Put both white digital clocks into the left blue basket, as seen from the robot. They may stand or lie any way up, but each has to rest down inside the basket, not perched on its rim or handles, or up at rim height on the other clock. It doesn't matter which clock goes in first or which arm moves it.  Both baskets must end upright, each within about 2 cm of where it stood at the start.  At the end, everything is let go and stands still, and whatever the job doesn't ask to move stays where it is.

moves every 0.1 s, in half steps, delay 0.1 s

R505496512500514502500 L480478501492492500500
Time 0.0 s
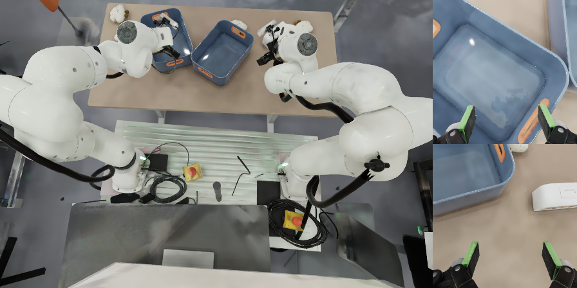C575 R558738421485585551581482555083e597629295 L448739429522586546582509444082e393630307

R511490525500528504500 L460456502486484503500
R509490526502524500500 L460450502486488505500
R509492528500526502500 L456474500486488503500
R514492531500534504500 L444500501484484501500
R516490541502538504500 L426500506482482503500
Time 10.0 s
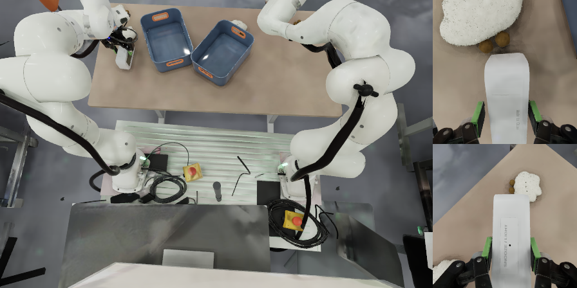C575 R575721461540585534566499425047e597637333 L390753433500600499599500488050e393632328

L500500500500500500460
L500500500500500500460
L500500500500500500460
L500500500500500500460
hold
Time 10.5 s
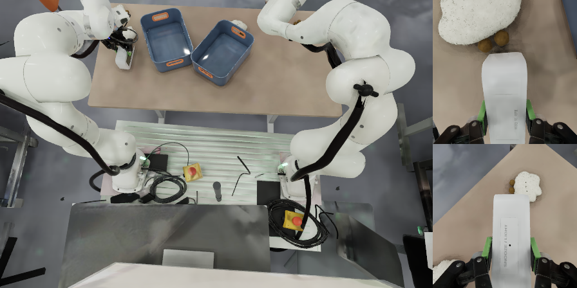C575 R575721461540585534566499425047e597637333 L390753433500600499599500488047e393631326

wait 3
L500456502
L502412502
L514386507500504500490
L527398513498508500490
L541416526498512500490
L546414530498514500490
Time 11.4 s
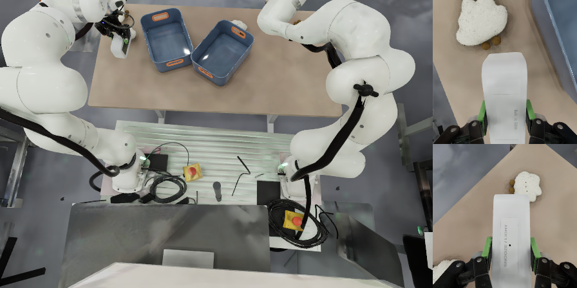C575 R575721461540585534566499425047e597637333 L395729436500600500598500482047e393630320

L527448517498508500490
L506488504
L494512500
L498504502
hold
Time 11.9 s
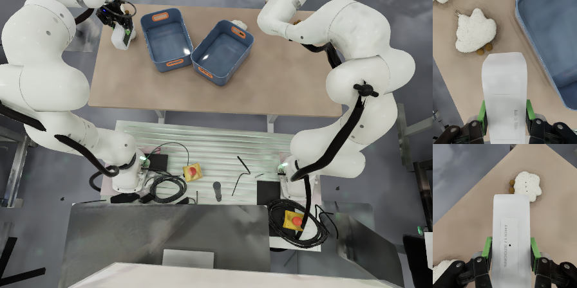C575 R575721461540585534566499425047e597637333 L398722438500600499598500479047e394631322

hold
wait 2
L523498513500516500490
L545498528500532500490
L558498537500536500490
L552502537500536500490
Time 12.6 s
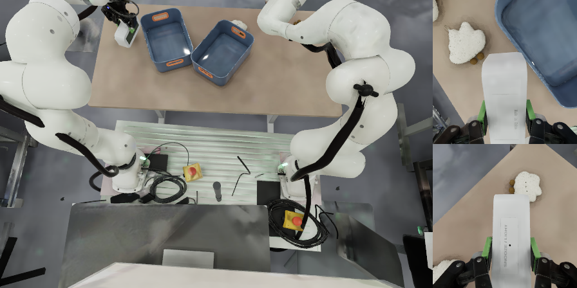C575 R575721461540585534566499425047e597637333 L407722443500600499592500460047e395631325

L548498534500536500490
L550496534500536500490
L552498535498536500490
L550500536498536500490
L550502536500536500490
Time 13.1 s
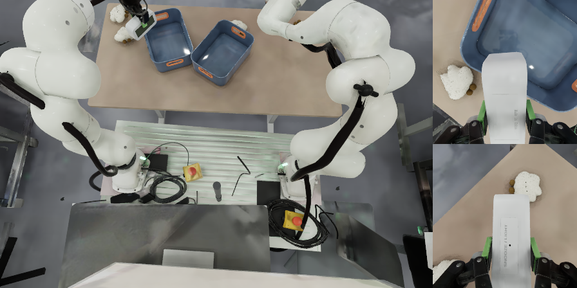C575 R575721461540585534566499425047e597637333 L421722452500600499570500428047e400634336

L552504533500536498490
L550510534500536498490
L548516534500536500490
L546528530500534502490
L541538528500530502490
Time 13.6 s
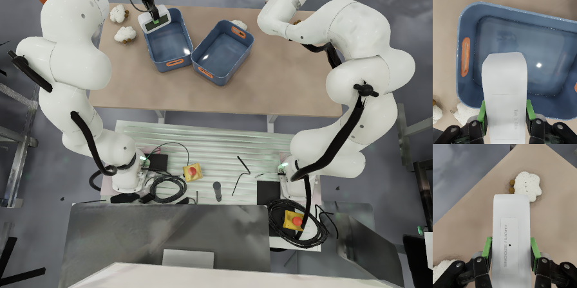C575 R575721461540585534566499425047e597637333 L433726459500600499544499410047e404638344

L527552523500516500490
L517560517
L506560508
L502552504
L500540502
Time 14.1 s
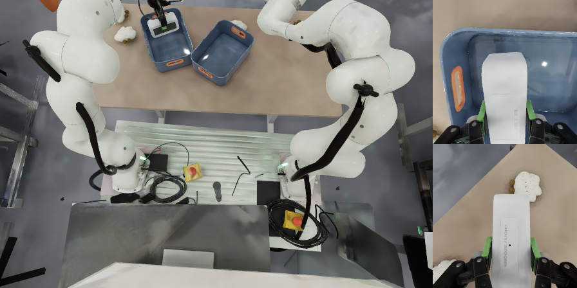C575 R575721461540585534566499425047e597637333 L438740462500600499537499407047e406642350

L500520502
L500518502
L500520502
L500524502
L500520504
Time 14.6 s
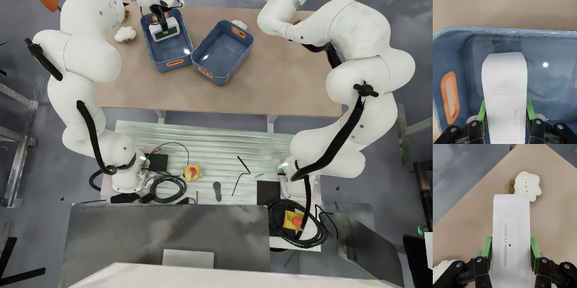C575 R575721461540585534566499425047e597637333 L437746462500600499537499407047e407642352

L500514502
L500516502
L500518502
L502516502
L500508502
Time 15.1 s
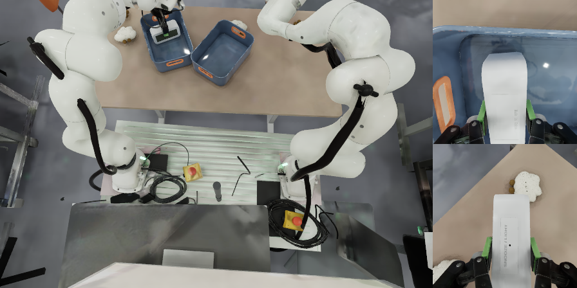C575 R575721461540585534566499425047e597637333 L437750462500600499538499407047e407643353

hold
hold
hold
R472500495502484500490 L500500502500498500519
R441500491500468500490 L500498502500498500519
R429500484502464500490 L500472502500500500519
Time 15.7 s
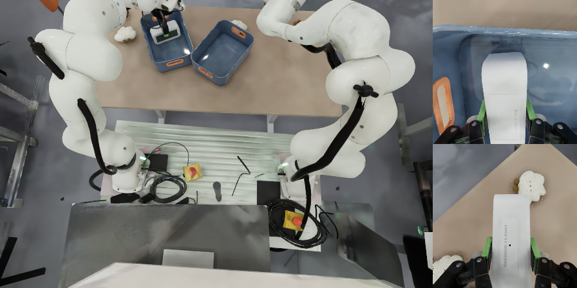C575 R568721461536585539574499433047e596636331 L437750462500600499538499408053e407643352

R437498485500466500490 L500446500500500500513
R437500489500464500490 L498430498500500502505
R435502487500464502490 L494436498
R433502485500464502490 L486450505498500502505
R435500485500462500490 L476452509
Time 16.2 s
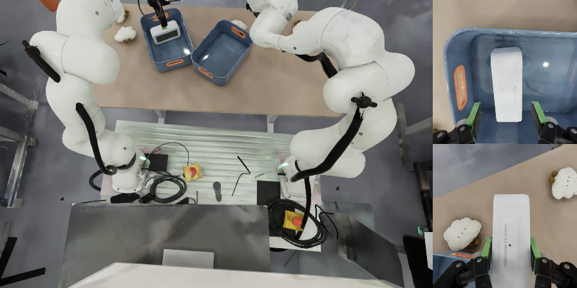C575 R550721458521585548592499462047e593635327 L437735463500600499538500408068e406641350

R435500487500464500490 L469460512498500500506
R435500487500464502490 L469470512
R435500487498464500490 L471486512500500500505
R435500487500464500490 L473492511
R433500487500464502490 L475498511
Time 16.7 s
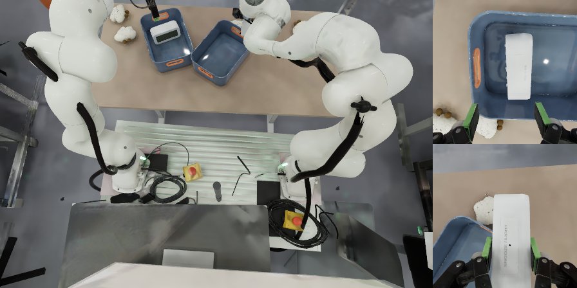C575 R532721454504585553600498496047e592634326 L429727466500600500538500408076e404641350

R433504489500464502490 L475500511
R435502489498464502490 L475502511
R431500489498464502490 L475502511
R433498489500462502490 L477502511498500498506
R433500489500464500490 L479502511498500498506
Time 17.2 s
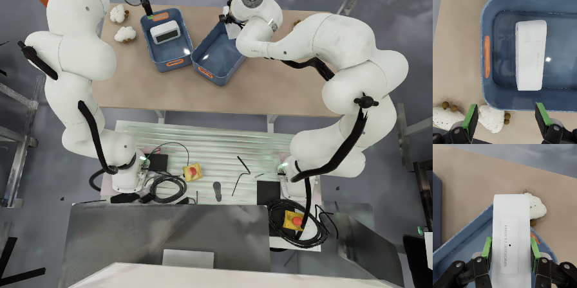C575 R514721451486585551595498530047e593636330 L422727469500600499538499408077e403642351

R433502489498464500490 L478504509500500500505
R431500489498464502490 L478502509
R433498489498464502490 L480502509
R433498489500464502490 L479504511
R433498489500464500490 L480504509
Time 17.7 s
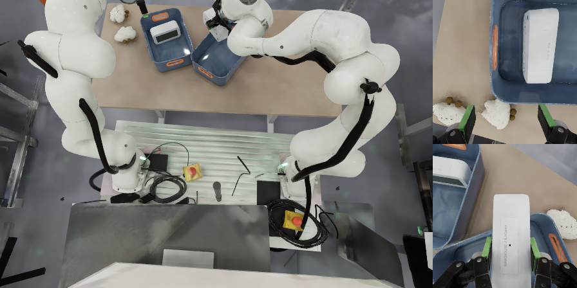C575 R495721448469585542580499560047e594640339 L416728472500600499538499408082e402643353

R433500489500464500490 L482504509
R431498489498464500490 L484502507
R433498489498464500490 L484502509
R433498489498464502490 L486502507
R433496489500464502490 L486502507
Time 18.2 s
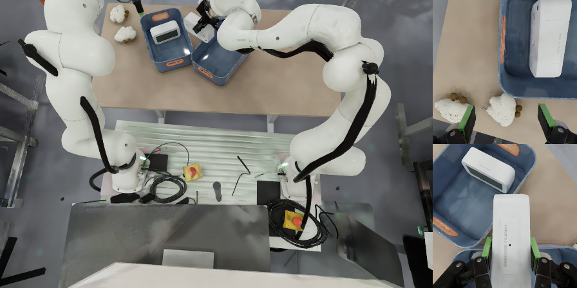C575 R478722444457585529555499584047e594649351 L412728474500600500538500408082e401644355

R433498489500462500490 L486502505
R433496489498462500490 L486502507
R431498489498464500490 L488502505
R433500491500464502490 L490502505
R431506489500464502490 L490502505
